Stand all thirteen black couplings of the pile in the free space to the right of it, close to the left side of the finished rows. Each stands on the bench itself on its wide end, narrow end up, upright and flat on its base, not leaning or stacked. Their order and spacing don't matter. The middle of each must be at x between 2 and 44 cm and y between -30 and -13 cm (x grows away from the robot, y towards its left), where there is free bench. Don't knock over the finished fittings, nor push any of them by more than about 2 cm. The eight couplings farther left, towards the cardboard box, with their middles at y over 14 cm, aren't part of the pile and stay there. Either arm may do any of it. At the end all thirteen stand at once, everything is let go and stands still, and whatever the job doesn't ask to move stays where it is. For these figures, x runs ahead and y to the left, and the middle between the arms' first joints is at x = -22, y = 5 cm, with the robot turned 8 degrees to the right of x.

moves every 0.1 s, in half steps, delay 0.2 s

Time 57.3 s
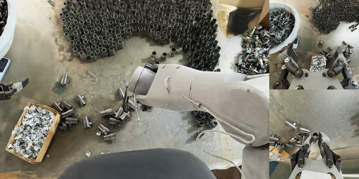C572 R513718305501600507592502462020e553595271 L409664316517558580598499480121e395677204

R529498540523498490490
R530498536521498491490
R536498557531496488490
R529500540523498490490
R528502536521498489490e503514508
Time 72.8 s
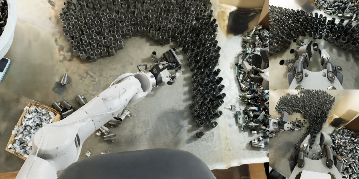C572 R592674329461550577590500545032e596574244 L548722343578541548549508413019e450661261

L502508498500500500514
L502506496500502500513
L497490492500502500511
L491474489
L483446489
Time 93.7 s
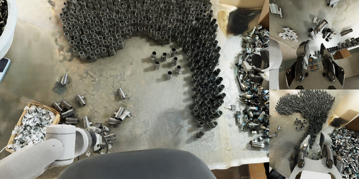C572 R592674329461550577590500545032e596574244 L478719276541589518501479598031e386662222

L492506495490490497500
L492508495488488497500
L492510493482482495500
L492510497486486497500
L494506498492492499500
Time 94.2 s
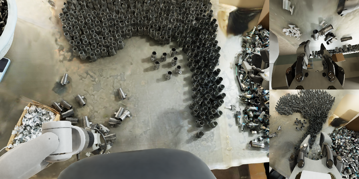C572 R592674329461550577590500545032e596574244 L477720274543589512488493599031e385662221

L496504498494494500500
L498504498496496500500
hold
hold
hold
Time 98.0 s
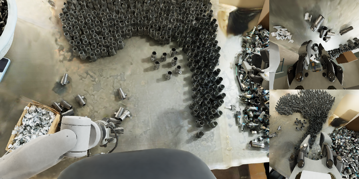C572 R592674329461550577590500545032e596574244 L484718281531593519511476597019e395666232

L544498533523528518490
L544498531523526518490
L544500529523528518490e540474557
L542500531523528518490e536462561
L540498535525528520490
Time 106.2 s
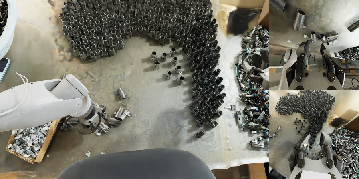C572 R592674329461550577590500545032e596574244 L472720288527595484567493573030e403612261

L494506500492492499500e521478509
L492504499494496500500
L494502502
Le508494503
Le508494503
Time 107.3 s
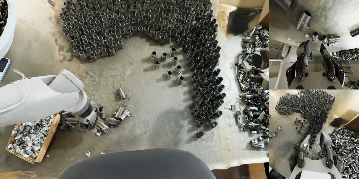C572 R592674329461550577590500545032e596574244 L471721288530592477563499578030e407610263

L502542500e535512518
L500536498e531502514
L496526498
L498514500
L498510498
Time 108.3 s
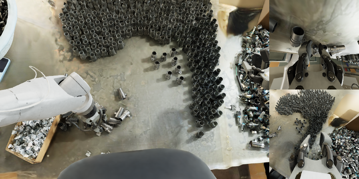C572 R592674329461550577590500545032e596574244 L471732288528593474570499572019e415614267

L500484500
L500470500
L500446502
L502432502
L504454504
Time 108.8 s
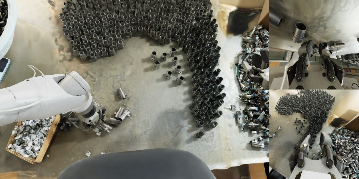C572 R592674329461550577590500545032e596574244 L471728288526593474570501572019e415611267

L502482504e506478498
Le508488501
hold
hold
hold
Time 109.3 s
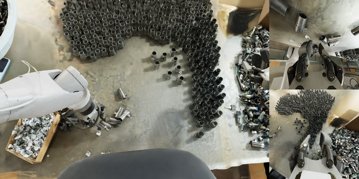C572 R592674329461550577590500545032e596574244 L471721288527593474570500572019e414605265

L506492504510506501490
L511484511518512503490
L525480522526518506490
L536478532532522508490
L546480535532524508490e546468505
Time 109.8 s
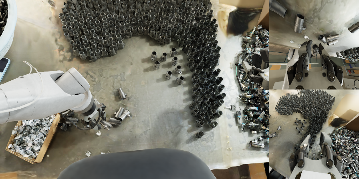C572 R592674329461550577590500545032e596574244 L472720290523595481573495568019e416602265

L549482539532524508490e550472507
L547486541534522508490
L549486541532522508490
L549490539532522508490
L551494542534522508490
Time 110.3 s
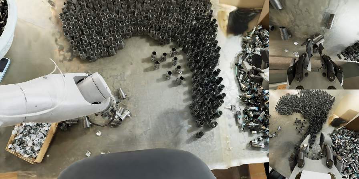C572 R592674329461550577590500545032e596574244 L483716300515599506586484549019e426597266

L549498539532522508490
L551498540530524508490e537516511
L549500541532522508490e535520510
L552502538532522506490
L552502536530522508490
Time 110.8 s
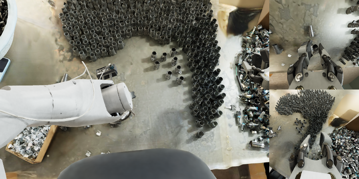C572 R592674329461550577590500545032e596574244 L495714312511594533595480525019e437598268

L547500539532522508490
L547502541532522508490
L545504539532522508490
L547502541532522508490e534538506
L545502541531520510490e528544506
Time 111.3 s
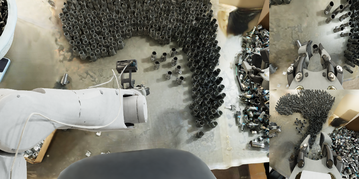C572 R592674329461550577590500545032e596574244 L507714322514582556599483500019e449603270

L547504539530520508490
L552506538530522506490
L545522539532520508490
L543538539532520508490e524588502
L527534520518512505490e500572504
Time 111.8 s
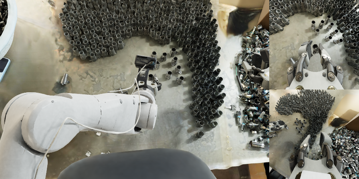C572 R592674329461550577590500545032e596574244 L520714334521563574597494478019e458612270

L515534513512506503490
L525530522516510503490
L519532515510508503490
L509526509e492546497
L504516504e480538501
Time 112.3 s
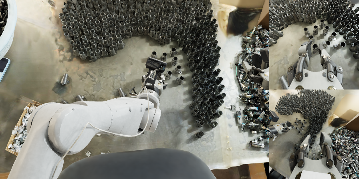C572 R592674329461550577590500545032e596574244 L527721340528551582594503466019e462627270

L498514502
L498510500498498500514
L498510496498500500513
L497494488498500500511e478502505
L495474486e467490510
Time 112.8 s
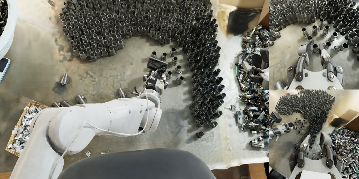C572 R592674329461550577590500545032e596574244 L528724341528550582594504466024e460633269

L491448479
L493428478
L497448488
L500480498
hold
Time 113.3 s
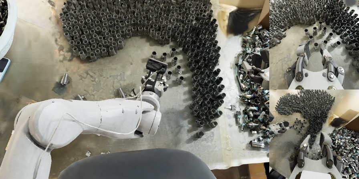C572 R592674329461550577590500545032e596574244 L527714336528550582594504466031e454627271

hold
hold
L481500487490500505500
L464500473479500509500
L452494465471500512500
L449494460465502514500
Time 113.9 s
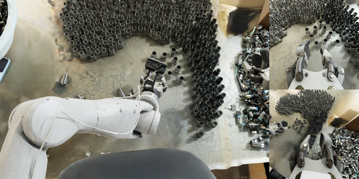C572 R592674329461550577590500545032e596574244 L524714334527555579594504465031e452622272

L449492460463502514500
L444492462465502516500
L442496462465502516500
L442498462465500514500
L442500462465500514500
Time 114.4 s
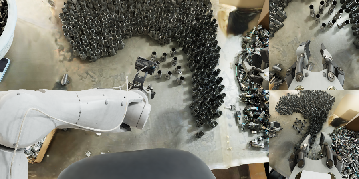C572 R592674329461550577590500545032e596574244 L511714322519581555593504462031e446607271

L443504460465502516500
L446506466465502516500
L454508475467500516500e494498500
L473504490481500509500e494504502
L483506489478500507500
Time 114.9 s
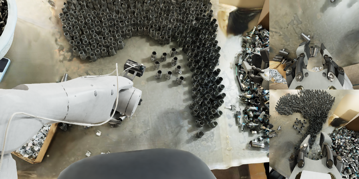C572 R592674329461550577590500545032e596574244 L497716311507597524592503460031e443598269

L477510480467500512500
L482506495481500511500
L486510495481500509500
L487512487473502510500
L488510495479500509500
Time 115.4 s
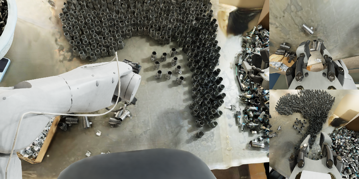C572 R592674329461550577590500545032e596574244 L492717307499600503591502459031e446600269

L490510497481500509500
L490510495477502510500
L492512495479502511500e518552507
L496510498488500505500e506540506
L500510496484498503500
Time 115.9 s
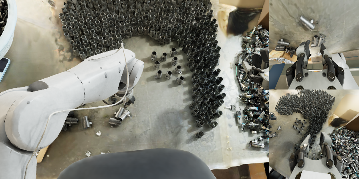C572 R592674329461550577590500545032e596574244 L489719305490598482591501458031e452608271

L496510496477500508500
L498512498483500507500
L500510498490500503500
L498506500492500503500
L500506500
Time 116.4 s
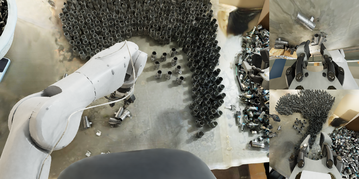C572 R592674329461550577590500545032e596574244 L488720304485593467591499458031e457619271

L500504500
hold
hold
L498518498
L496536498
L498542496
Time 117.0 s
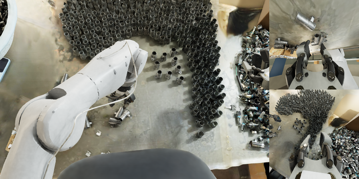C572 R592674329461550577590500545032e596574244 L488721304484592465591499458031e458623271

L500536498
L502526498
L500520498
L500516500
L500514500
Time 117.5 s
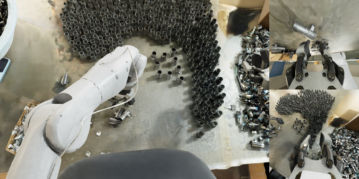C572 R592674329461550577590500545032e596574244 L488729304484592465591499458031e460629270

L500512500
L500512498
L500508498500500500469
L500502498500500500469
L500500500500500500482
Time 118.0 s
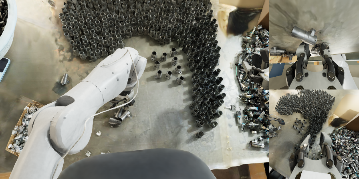C572 R592674329461550577590500545032e596574244 L488732304484592465591499458025e461632269

L500500500500500500482
L500500500500500500482
L500494500
L500488500
L500472502
L500462502
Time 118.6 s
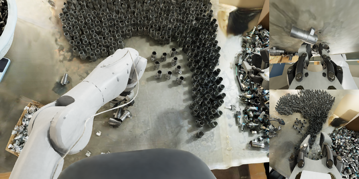C572 R592674329461550577590500545032e596574244 L488732303484592465591500458019e460631270

L502452502
L502446502e475460508
L502464502e482478505
L504486500
hold
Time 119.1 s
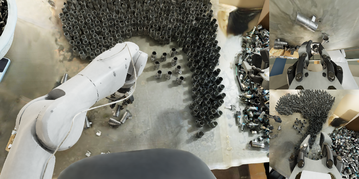C572 R592674329461550577590500545032e596574244 L487722304483592465591500458019e457623271

hold
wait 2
L508496505510502497490
L514492507521502491490
L523486510527504488490
L531484514531506484490
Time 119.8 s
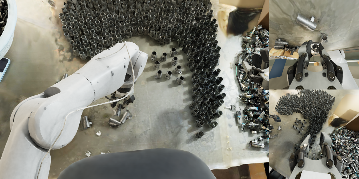C572 R592674329461550577590500545032e596574244 L489721304486594470591500458019e455620271

L541486517533508484490
L545488517533506484490
L549490517533506484490e472486500
L547492517533506484490e472496502
L549496513533506484490
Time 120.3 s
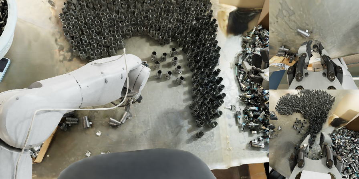C572 R592674329461550577590500545032e596574244 L498719310498600500589502454019e448609271

L547500511533506484490
L549500513533508484490
L547502515533506484490
L547502513531506484490
L547504511531506484490
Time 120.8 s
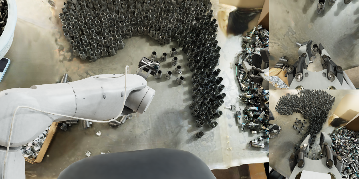C572 R592674329461550577590500545032e596574244 L511717316513594532587505451019e443610272

L547504513533506484490e498548506
L549504511533506484490
L549506511531506484490
L549506511531506484490
L549506513531506484490
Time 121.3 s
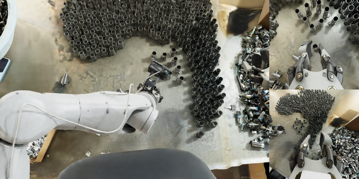C572 R592674329461550577590500545032e596574244 L523716322528576559585509449019e443620273

L549506513531506484490
L547506513533504486490
L545508513533504486490
L540524509527504488490
L530538508521504489490
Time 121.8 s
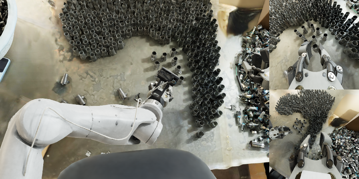C572 R592674329461550577590500545032e596574244 L535715327540549577584513448019e448634271

L518538503510502495490
L510532501
L508518501
L504512498
L500508498500500502514
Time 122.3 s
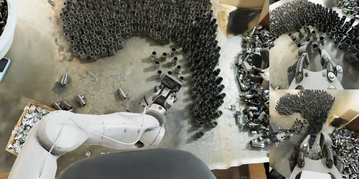C572 R592674329461550577590500545032e596574244 L541721329544536582584514448019e453646268

L502506496500502502513
L499488490500502500511
L495472486
L491446483
L489428479
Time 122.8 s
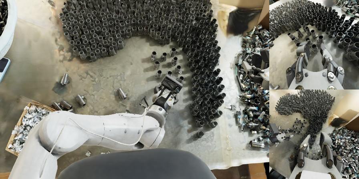C572 R592674329461550577590500545032e596574244 L540721328545537582584514448031e453646268

L495450488
L500482496
hold
hold
L490500493504508506500
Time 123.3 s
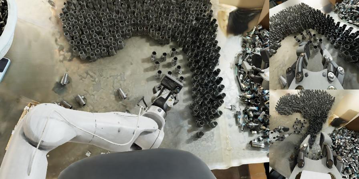C572 R592674329461550577590500545032e596574244 L539711325545537582584514448031e448638271

L483500487507518513500
L477500486511526517500
L475498486513530521500
L473500488512532523500
L475498488512534523500
L473500488512532523500
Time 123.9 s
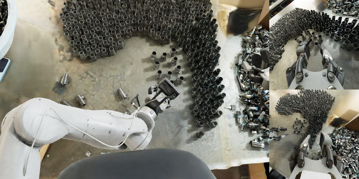C572 R592674329461550577590500545032e596574244 L535711321556537574569528434031e445630272

L473500488513532521500
L475500488513532521500
L475500488515532521500
L477500486515534521500
L475502486512532523500
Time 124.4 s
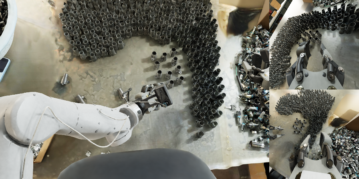C572 R592674329461550577590500545032e596574244 L529711317569541560541546421031e445617272

L475500488512532523500
L477500486513534521500
L475500486515532521500
L475500488514532523500
L477502484512534523500e503474492
